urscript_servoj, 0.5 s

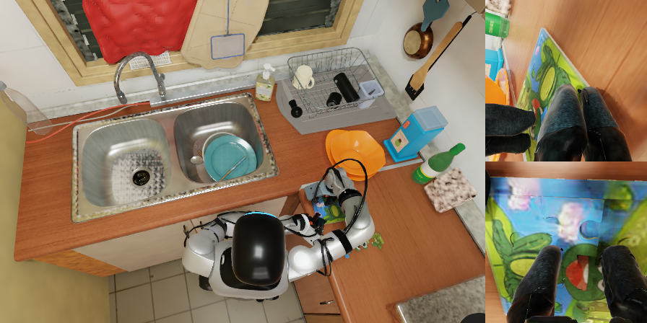R joints -96 -76 114 13 18 -2 72, 267 -273 21, -12 -3 -99, 96 24 -12, 29. L joints -56 -17 -79 21 17 25 -13, 188 -262 13, 22 -88 -43, -47 29 -84, 0. Camera -118 26 1010, 47 2 -88, 7 -100 2
servoj([-1.6763, -1.3271, 1.9951, 0.2335, 0.3099, -0.0345, 1.2549]) # right
rq_move(161) # right
servoj([-0.9813, -0.3024, -1.3772, 0.3736, 0.3051, 0.4428, -0.2236]) # left
rq_move(255) # left

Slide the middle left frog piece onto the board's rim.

servoj([-1.6874, -1.3354, 1.9930, 0.2423, 0.3093, -0.0490, 1.2816]) # right
rq_move(162) # right
servoj([-0.9671, -0.2828, -1.4028, 0.3934, 0.2865, 0.4673, -0.2744]) # left
